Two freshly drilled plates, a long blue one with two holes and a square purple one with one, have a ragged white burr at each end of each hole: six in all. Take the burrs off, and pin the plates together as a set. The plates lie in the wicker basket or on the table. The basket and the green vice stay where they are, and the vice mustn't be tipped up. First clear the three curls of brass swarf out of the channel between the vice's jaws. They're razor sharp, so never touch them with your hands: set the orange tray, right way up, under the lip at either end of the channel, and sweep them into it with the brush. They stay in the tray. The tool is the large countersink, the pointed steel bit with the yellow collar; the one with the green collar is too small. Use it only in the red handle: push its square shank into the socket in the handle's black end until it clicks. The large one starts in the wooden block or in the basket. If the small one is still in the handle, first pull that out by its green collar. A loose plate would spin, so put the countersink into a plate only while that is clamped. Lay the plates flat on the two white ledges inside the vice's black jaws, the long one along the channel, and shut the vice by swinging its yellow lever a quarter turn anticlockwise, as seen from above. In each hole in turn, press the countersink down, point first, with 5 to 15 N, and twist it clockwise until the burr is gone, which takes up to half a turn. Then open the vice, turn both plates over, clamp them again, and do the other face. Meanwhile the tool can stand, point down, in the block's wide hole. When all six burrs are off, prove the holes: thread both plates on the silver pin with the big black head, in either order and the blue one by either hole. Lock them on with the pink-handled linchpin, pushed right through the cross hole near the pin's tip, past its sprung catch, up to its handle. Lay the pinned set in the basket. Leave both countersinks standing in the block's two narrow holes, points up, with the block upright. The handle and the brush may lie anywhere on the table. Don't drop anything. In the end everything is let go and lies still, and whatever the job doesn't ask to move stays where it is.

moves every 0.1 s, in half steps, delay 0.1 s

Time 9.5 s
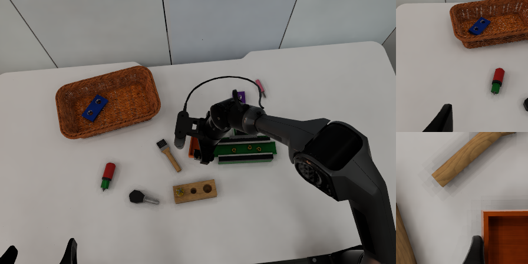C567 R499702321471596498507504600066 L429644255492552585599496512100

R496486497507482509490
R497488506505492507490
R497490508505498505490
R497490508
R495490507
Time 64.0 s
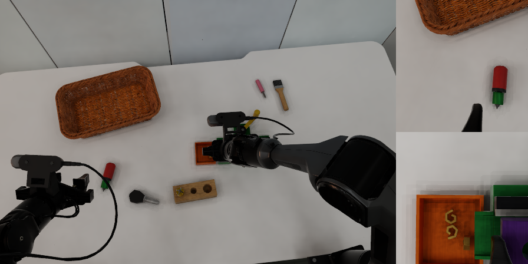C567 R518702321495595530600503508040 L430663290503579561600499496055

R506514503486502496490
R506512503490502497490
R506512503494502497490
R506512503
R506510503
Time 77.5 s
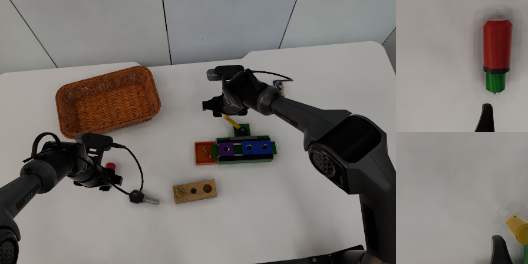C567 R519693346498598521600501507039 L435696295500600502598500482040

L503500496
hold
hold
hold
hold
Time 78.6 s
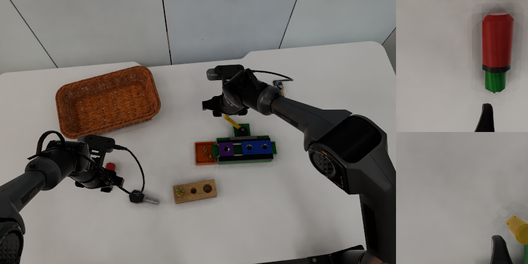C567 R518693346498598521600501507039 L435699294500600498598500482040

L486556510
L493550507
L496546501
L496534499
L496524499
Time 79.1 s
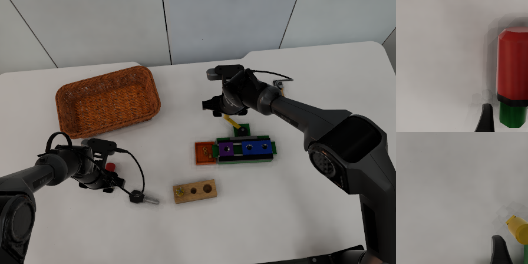C567 R518693346498598521600501507039 L434709295500600498598500482040

L496512499
L496506499
L496504499
L496504499
L494504497
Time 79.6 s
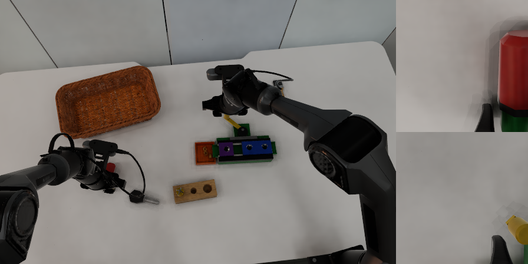C567 R518693346498598521600501507039 L434711296500600499598500481040

L496502497
L498502498500498498460
L500500500500500498460
L500500500500500500475
L500500500500498500481
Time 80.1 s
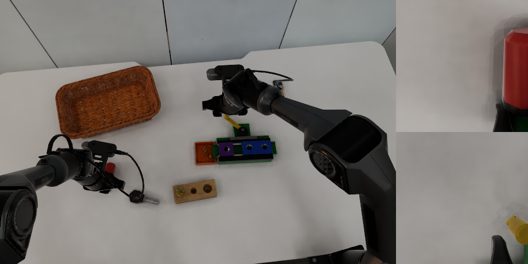C567 R518693346498598521600501507039 L433712295500600499598500481020

L500500500500498500481
L500500500500498500481
L500500500
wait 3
R485492494497492506508 L500494500
R471482488495484509508 L502488500
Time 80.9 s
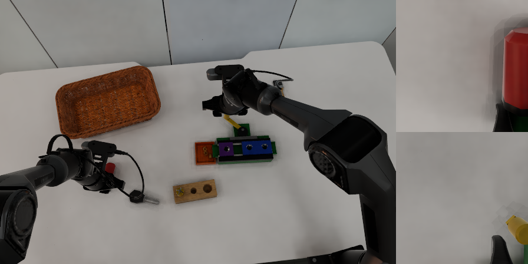C567 R518693346498598521600501507041 L433712295500600499598500482020

R435452474490462525505 L502466500
R405426460489444537500 L502444502500502500490
R386400453495430550500 L496430530518512505490
R380388450500426555500 L494426558533524509490
R384376451510428558500 L503424604561542513490
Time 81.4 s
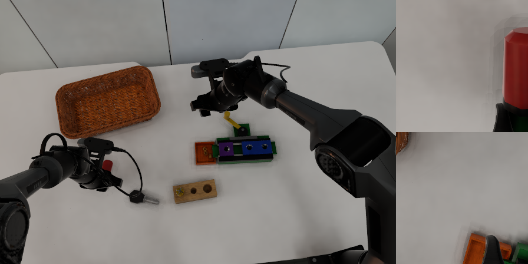C567 R501678340467594509588527540047 L432703298499600505598502480020

R388370449515430561500 L517422636581558516490
R402370451520436557500 L546408644591570513490
R412374453524442556500 L571392640594576510490
R439408463518458541500 L601376612592578505490
R459440474514472526500 L620366588589578501490
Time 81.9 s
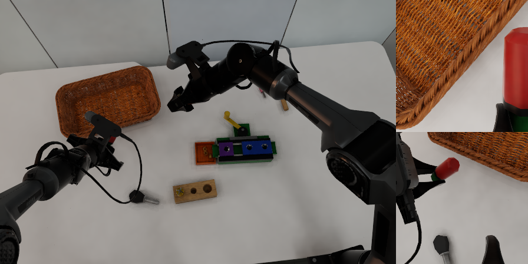C567 R484655333435576499552546572047 L438690321503585553584527452020

R478472485506486513500 L628366553579574495490
R488490488501494504500 L627372527572568492490
R491498491 L598402510551550493490
R493498493 L568430502535534495490
R493498493 L536456501519518497490
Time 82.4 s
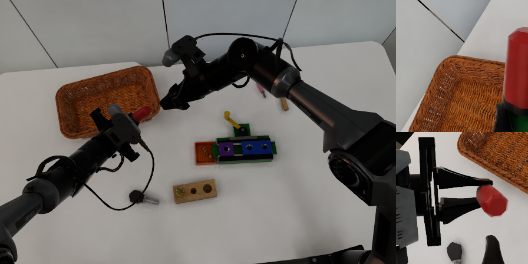C567 R481650332429570498543546578047 L459671330535554577560550438020

R493498493 L518472501510510499490
R495500493 L512478502508504499490
R497500495 L508480503506502499490
L508480503506502499490
L507478505506502499490
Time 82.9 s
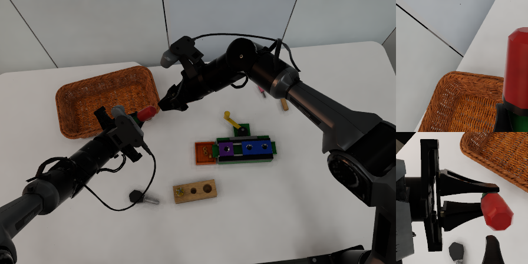C567 R480650331428570497542546578047 L461669329539551577557552436020

L507482505506502499490
L506486503
L504492503
L501494504
L499498504
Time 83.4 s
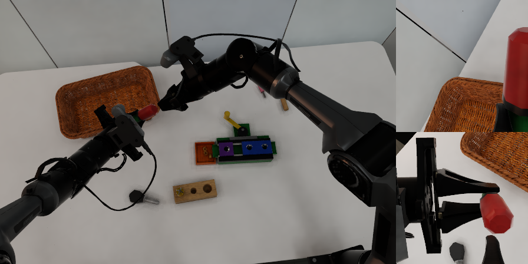C567 R480650331428570497542547578047 L462667329541549577557553437020

hold
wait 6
R492504497
R485508494
R467518489502502502500
R454528485
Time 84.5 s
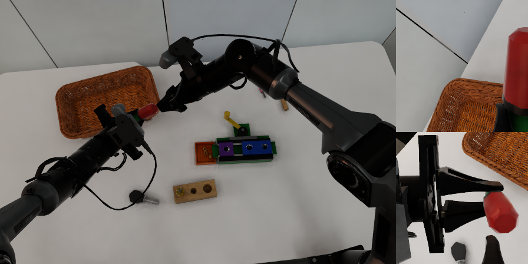C567 R479650329428570496541547578047 L462666330540548578557554437019

R449538491
R452544495500506502500
R459542504
R462534511502506502500
R472524512
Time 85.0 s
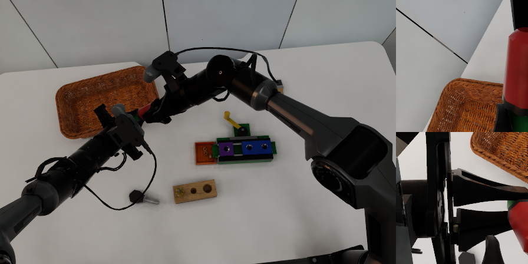C567 R470657326428569496542548577047 L462666330540548578557554437019

R480516511
R490510511
R494508511
R497506510
R497506510
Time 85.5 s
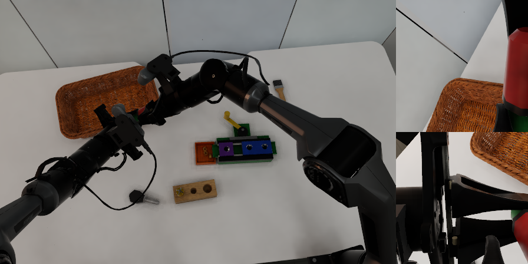C567 R468658326428569496542548577047 L462666330540548578557554437019

R497506510
R497506510
R497506508504502501460
R497504506502500500460
R498502502502500500466
R498500500502498500474
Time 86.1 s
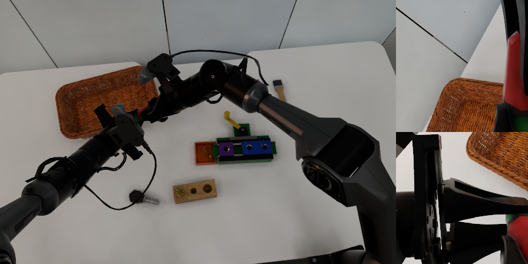C567 R468659328427569498543547577026 L462666330540548578557553437019

R500500498502498500474
R500500498500498500474
hold
hold
hold
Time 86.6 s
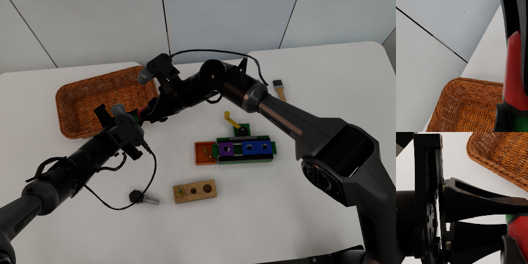C567 R468659328427569498542547578026 L462666330540548578557553437019

hold
L500498498500500500521
L500500498500500500521
L500500498500500500517
hold
hold
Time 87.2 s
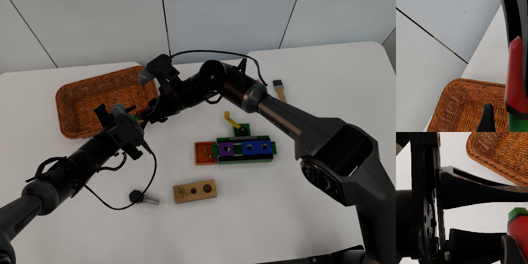C567 R467659328428569498542547577026 L462666330541548578557553438039

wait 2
L497498493
L492494489
L482486471
L470480453
L460478454494492497500
